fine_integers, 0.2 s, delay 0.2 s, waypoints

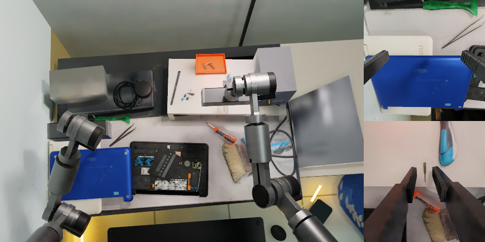R 532 -152 107, 18 -1 -98, -3 -100 1, 21. L 444 280 127, 11 5 -99, 0 -100 -5, 92. Camera 159 8 1310, 26 -1 -97, -7 -100 0
53183,-15167,10665,31184,-430,2779,2066,44376,28036,12739,-30863,49,-1761,9200

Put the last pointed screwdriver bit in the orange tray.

53405,-15266,10205,31181,-554,2810,1470,44276,28034,12523,-30913,88,-1957,9200
